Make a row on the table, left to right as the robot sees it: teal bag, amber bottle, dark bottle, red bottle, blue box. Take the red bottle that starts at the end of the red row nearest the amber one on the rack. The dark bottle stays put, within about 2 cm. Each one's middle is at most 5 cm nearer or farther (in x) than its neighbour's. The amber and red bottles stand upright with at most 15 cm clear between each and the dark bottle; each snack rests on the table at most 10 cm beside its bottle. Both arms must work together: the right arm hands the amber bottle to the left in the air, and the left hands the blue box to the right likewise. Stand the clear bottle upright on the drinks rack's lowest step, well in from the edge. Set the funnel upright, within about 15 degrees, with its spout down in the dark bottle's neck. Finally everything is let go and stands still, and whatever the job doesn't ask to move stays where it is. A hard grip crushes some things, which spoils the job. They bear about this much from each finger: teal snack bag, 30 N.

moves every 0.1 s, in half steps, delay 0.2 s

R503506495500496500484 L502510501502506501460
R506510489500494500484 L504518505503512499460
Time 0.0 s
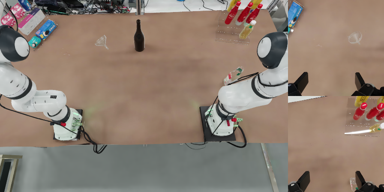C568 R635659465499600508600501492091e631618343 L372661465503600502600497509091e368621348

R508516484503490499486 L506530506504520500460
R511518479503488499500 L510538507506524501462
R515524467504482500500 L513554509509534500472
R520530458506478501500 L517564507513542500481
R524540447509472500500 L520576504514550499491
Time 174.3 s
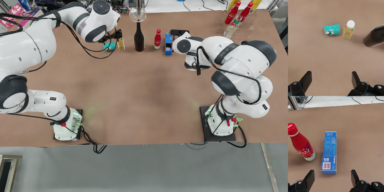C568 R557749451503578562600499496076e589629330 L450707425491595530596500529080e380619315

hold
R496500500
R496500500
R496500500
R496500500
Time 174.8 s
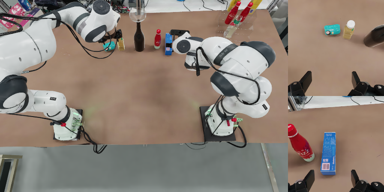C568 R557749451504578563600499495076e588629329 L450707425491595530596500529080e380619315

R496500500
R496500500
hold
hold
hold
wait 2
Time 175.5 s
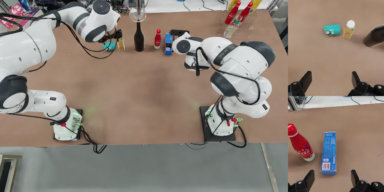C568 R557749451504578563600499495076e588629329 L450707425491595530596500529080e380619315

hold
hold
hold
hold
hold
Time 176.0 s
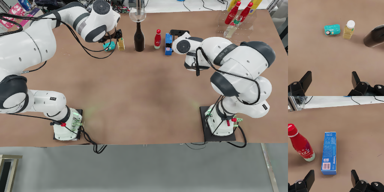C568 R557749451504578563600499495076e588629329 L450707425491595530596500529080e380619315

done
